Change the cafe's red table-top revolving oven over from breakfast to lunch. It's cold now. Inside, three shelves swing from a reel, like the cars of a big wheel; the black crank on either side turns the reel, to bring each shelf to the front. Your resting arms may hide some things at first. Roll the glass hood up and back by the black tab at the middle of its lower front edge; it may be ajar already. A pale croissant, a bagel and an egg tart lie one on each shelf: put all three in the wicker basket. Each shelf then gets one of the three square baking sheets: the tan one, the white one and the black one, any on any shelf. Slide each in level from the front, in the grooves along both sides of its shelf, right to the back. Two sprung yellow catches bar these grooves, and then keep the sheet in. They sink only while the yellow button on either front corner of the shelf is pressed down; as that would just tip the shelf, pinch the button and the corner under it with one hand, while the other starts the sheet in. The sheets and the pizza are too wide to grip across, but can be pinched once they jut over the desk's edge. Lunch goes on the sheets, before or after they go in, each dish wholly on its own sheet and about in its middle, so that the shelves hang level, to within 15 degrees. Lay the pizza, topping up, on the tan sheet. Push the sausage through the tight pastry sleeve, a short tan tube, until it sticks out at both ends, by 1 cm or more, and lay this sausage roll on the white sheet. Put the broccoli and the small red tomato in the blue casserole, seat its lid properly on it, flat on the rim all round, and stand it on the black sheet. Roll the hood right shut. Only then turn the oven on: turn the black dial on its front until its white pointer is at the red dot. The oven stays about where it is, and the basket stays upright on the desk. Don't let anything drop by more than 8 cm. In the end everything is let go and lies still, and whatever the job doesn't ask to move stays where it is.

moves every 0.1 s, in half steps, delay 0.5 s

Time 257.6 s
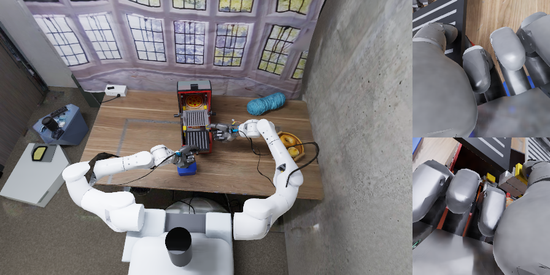C559 R516786438400500508500400500024e601740346 L502786407587511548497598482003e384731339

L489496519
L500500500500500500500
hold
hold
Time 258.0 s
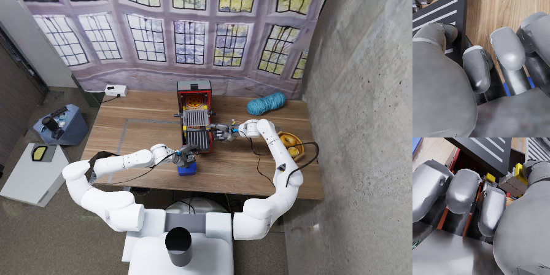C559 R516786439400500508500400500024e601740346 L503786407588511546498598481003e385729340

hold
L497496498501498498500
L495494493502496497500
L494496487504494498500
L495500488
L501502487e497488501
L499502495e498488503
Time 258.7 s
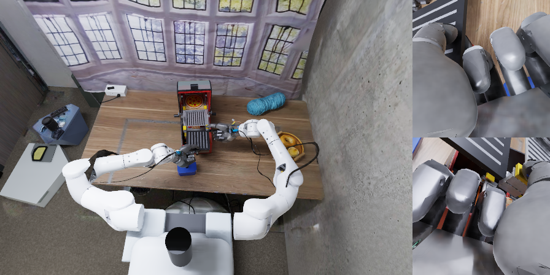C559 R516786439400500509500400500024e601740346 L503786407588511546498598482003e385728341

hold
hold
hold
hold
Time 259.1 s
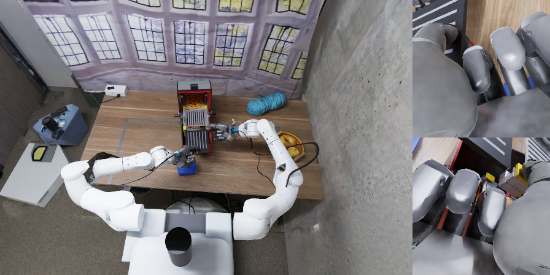C559 R516786439400500509500400500024e601740346 L502785406587509549500599483003e384728339

hold
L501500505
L500500512
L501500514499500502500
L500498516
L499496518e505482515
L498496520e504480514
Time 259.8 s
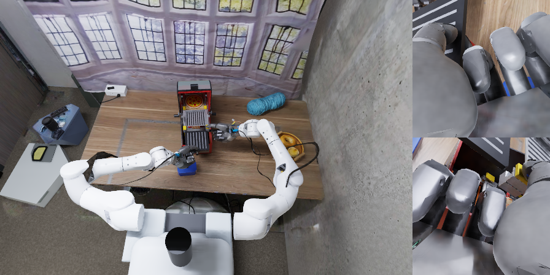C559 R516786439400500509500400500024e601740346 L502786406587509549499599483003e384727340

L496496519
L494496518
L500500500500500500500
hold
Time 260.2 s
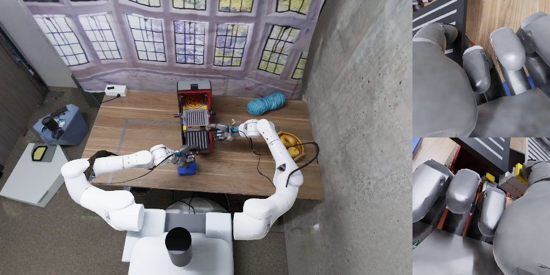C559 R516786439400500509500400500024e601740346 L503786407587510548499598481003e384726341

hold
hold
L497498498503500499500
L495494493
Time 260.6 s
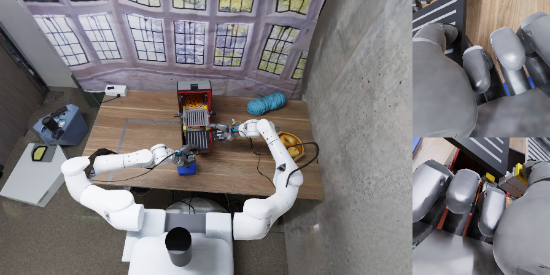C559 R516786439400500509500400500024e601740346 L503786407588511547498598481003e384725342

L494496490504500500500
L498500492
L500504493
L500502496
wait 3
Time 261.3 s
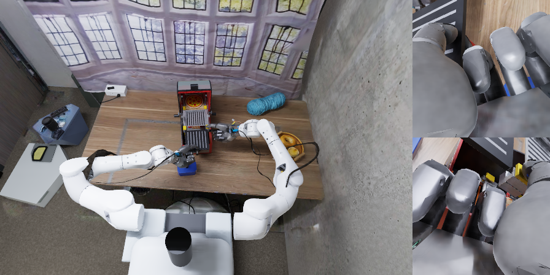C559 R516786439400500509500400500024e601740346 L502785406588509547498599484003e383724341

L500504500497500501500
L501504503
L501500505
L501498503
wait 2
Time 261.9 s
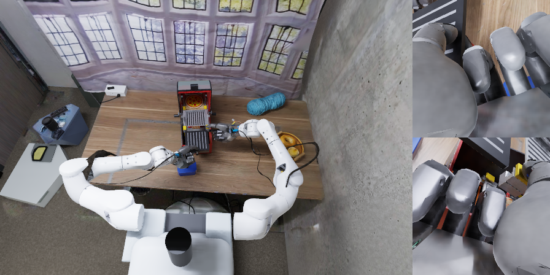C559 R516786439400500508500400500024e601740346 L502786405588509547498599483003e383724341

hold
hold
hold
hold
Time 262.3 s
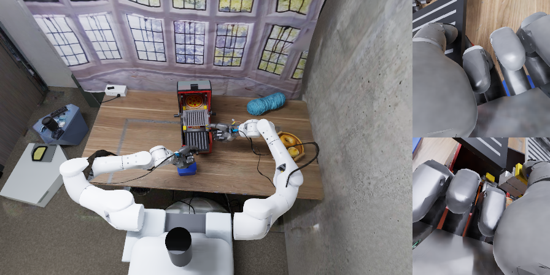C559 R516786439400500508500400500024e601740346 L502786406588510547498598483003e384724341

hold
L502498501
L501496503
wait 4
L499502506
L497502512
L499500513499500502500
L500498516
L497496521
L493496524e505480512
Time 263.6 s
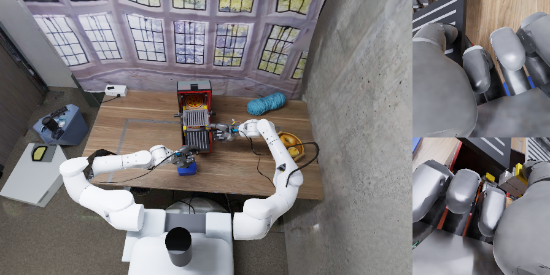C559 R516786439400500508500400500024e601740346 L502785407588510547498598483003e384724341

L500500500500500500500
L500500500
hold
hold
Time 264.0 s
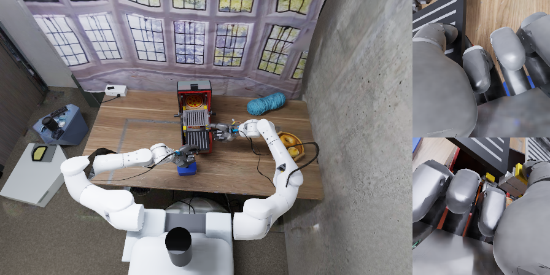C559 R516786439400500508500400500024e601740346 L503786407588511545497598481003e384723343

hold
hold
L497498498503500499500
L493496492504500498500
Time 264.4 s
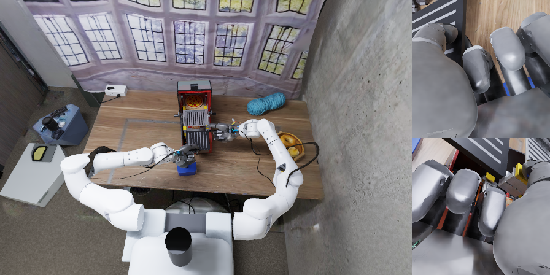C559 R516786439400500508500400500024e601740346 L503786407588511545497598481003e385722343

L492498486504498498500
L495502488
L502504489
L500504496
L500504496
L500504496
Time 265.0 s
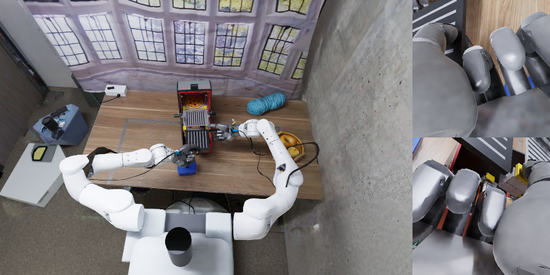C559 R516786439400500508500400500024e601740346 L502785407588509547498599484003e384722342

L500504496
L500502496
hold
hold
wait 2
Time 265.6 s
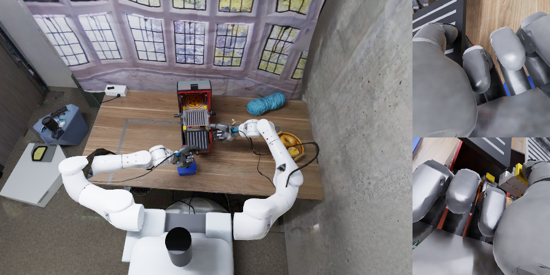C559 R516786439400500508500400500024e601740346 L502785406588509546498599484003e383722342

L499500502
L500500504
L500500504
L500498504
L502498504
L502498504
L501496503
L501496503
hold
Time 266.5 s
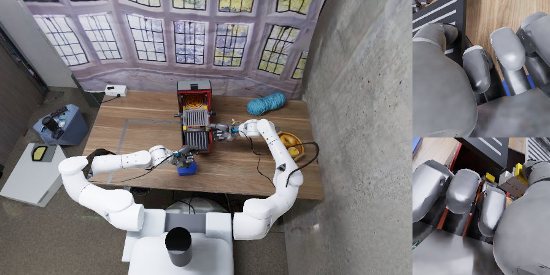C559 R516786439400500508500400500024e601740346 L502786406588509546498599483003e383722342

hold
hold
hold
L499500506
L500498512
L498498511
L500498504
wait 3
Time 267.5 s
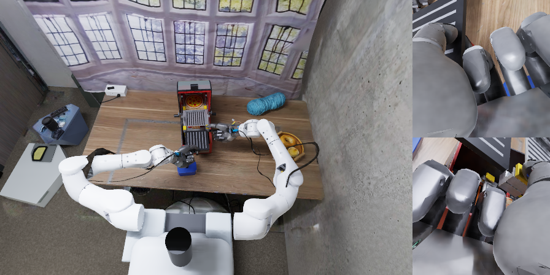C559 R516786439400500508500400500024e601740346 L502785407588509546498599483003e384722342

L499500506
L499500513
L498500515
L500500507
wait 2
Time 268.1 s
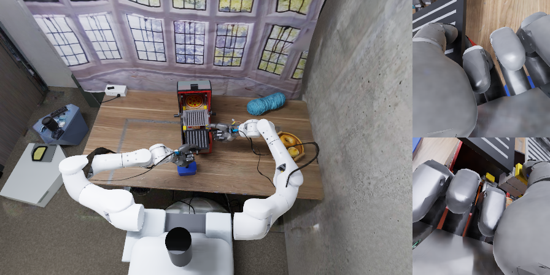C559 R516786439400500508500400500024e601740346 L502785408588509546498599483003e384722342

hold
hold
L497502526
L495502553
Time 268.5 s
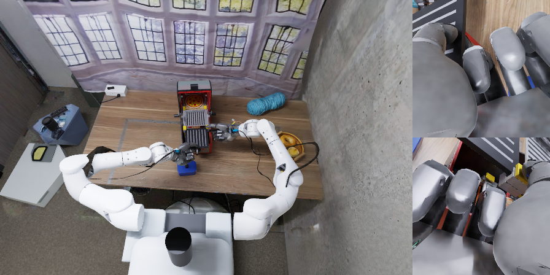C559 R516786439400500508500400500024e601740346 L502785410588509546498599483003e384721343

L492500567
L491500568
L494500543
L495500536
L497502537e514486520
L497500542e515484522
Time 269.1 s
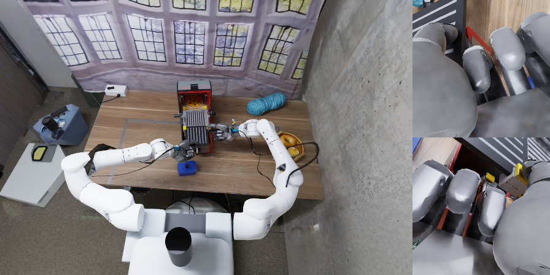C559 R516786439400500508500400500024e601740346 L502786417588509546499599483003e386721346

L495500525
L496502519
L498502520
L498502520
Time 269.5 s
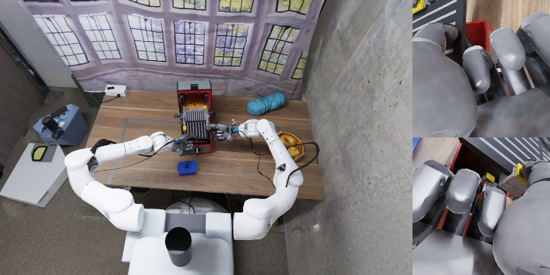C559 R516786439400500508500400500024e601740346 L501786426588509546499599483003e388720349

L499500518
L500500516
L498500515
L498500515e507486511
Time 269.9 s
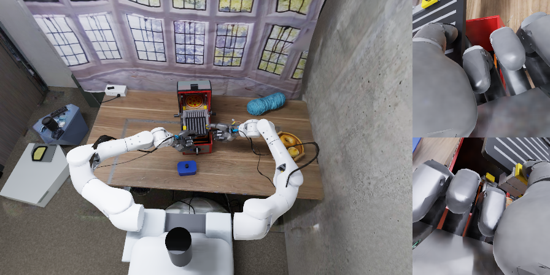C559 R516786439400500508500400500024e601740346 L500786431588509546498599483003e390718351

L498500511e506486510
L497502505
hold
hold
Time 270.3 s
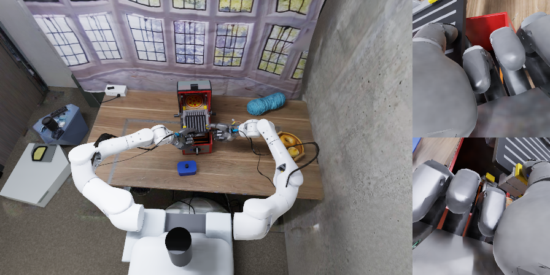C559 R516786439400500508500400500024e601740346 L500786434588509546498599483003e391718353

hold
hold
L501502498501500503521
L501500498501500503521
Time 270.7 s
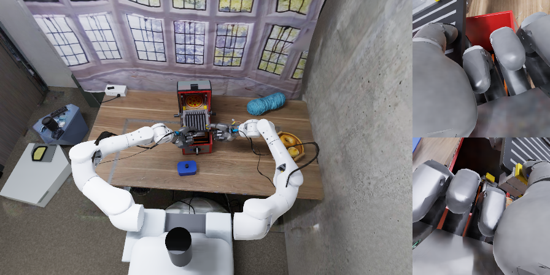C559 R516786439400500508500400500024e601740346 L500786436588509546498599484003e392716354

L501500498500500500511
hold
hold
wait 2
L498502483500500500505
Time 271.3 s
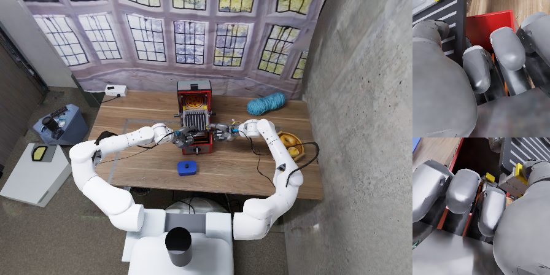C559 R516786439400500508500400500024e601740346 L500786436588509546498599484018e392716354

L498504467500500500505
L499510458
L501514459
L500512472
L500514496
L497516512
